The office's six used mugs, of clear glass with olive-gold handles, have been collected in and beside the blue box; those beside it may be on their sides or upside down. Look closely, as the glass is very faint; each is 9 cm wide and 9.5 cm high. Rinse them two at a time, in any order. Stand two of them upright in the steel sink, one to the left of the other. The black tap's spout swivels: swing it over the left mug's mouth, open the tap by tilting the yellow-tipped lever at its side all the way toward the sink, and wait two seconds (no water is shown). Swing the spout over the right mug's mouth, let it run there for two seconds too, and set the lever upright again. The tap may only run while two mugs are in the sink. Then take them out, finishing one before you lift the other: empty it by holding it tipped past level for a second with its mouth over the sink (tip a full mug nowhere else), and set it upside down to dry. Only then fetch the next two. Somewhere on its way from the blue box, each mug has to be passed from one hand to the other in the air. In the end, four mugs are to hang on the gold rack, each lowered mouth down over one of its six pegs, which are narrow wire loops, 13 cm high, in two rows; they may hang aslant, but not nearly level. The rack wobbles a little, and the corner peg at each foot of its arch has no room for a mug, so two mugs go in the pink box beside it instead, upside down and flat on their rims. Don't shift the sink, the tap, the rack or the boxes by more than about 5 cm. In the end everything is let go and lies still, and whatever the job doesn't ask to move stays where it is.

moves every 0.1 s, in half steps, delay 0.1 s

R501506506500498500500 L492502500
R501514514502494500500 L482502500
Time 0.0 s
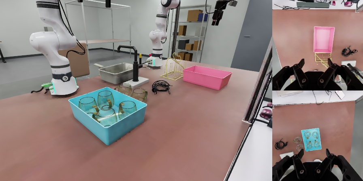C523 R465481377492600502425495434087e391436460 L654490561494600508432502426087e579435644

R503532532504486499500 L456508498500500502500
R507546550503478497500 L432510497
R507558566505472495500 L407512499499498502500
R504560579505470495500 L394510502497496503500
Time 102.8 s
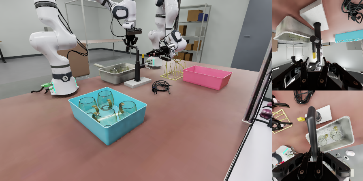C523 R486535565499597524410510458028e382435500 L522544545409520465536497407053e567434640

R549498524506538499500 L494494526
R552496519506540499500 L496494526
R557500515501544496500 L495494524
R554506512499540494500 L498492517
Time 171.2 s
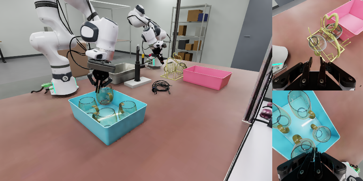C523 R445572423474596494405473482008e383432474 L564572596550586514517506402030e496462688

R498454519503498495492 L499506502
R500460518503498495492 L497508503
R500458518503498495492 L497508503
R500456518503498495492 L497508503e497502495
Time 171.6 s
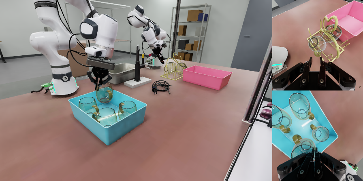C523 R445570423474596494405474483008e382432476 L564572596550585514517506402030e496463689

R500460518503496495492 L497508503e495504495
R500464518503496495492 L498508500
R500468518503496495492 L498506499
R501472520505498497492 L498506499
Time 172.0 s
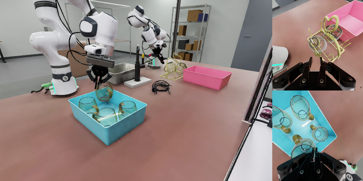C523 R445568423474596494405474483008e380432478 L564573596550585515518507402030e496463689

R501474520505498497492 L495506497
R501476514 L495504497
R502480508 L497502497
R499488504 L499500496
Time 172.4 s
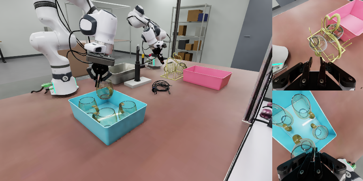C523 R446566425475597496405475481008e379432479 L564573596549586515518507402030e495463688

R497498503
R496506501
R496508501
R498508500
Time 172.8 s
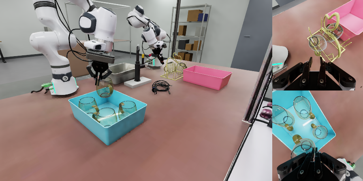C523 R445564425476597496405475481008e377432481 L564573596548586515518507402030e495463688

R500506500
R501504498
R503504497
R503502497
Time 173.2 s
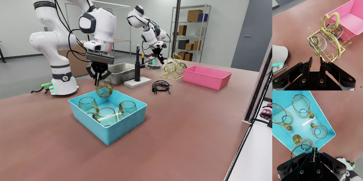C523 R445564426475597496405475481008e377432481 L563573596548586515518507402030e495463688

R503502497
R503502497
R503504497
R501504498
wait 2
